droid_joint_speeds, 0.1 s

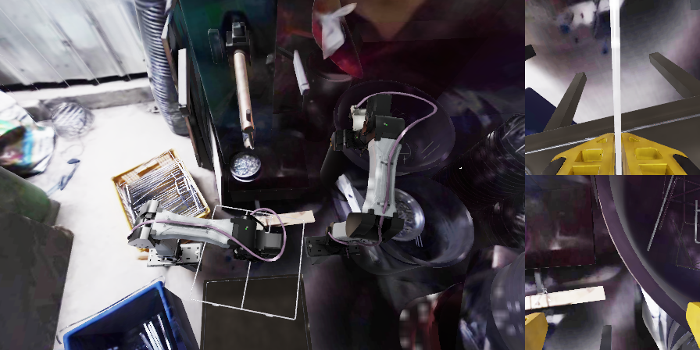R joints -13 78 98 -82 -5 -11, 280 -358 671, 47 -1 -88, -1 -100 0, 94. L joints -97 97 82 -74 0 -84, -40 4 506, -1 -3 -100, -22 -97 3, 4. Camera -197 -32 1355, 47 -2 -88, -6 -100 -1

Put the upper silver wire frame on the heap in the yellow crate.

[0.00, 0.00, 0.00, 0.00, 0.00, 0.00, 0.00, 0.91, -0.13, -0.14, 0.04, -0.01, -0.15, 1.00]
